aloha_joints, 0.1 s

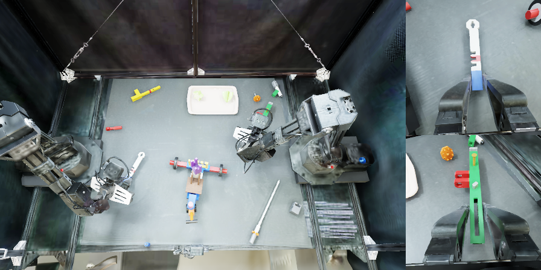R joints 4 18 41 -44 76 150, 129 -255 42, 72 -42 -55, -46 -88 7, 18. L joints -54 6 51 41 64 -148, -71 260 35, 62 -29 -73, -42 -91 0, 16. Camera -319 -5 974, 41 -2 -91, -2 -100 2
[-0.942, 0.110, 0.893, 0.720, 1.115, -2.589, 0.27, 0.067, 0.315, 0.716, -0.773, 1.321, 2.623, 0.29]

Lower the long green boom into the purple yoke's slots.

[-0.942, 0.110, 0.893, 0.720, 1.115, -2.589, 0.00, 0.069, 0.307, 0.716, -0.772, 1.324, 2.618, 0.00]
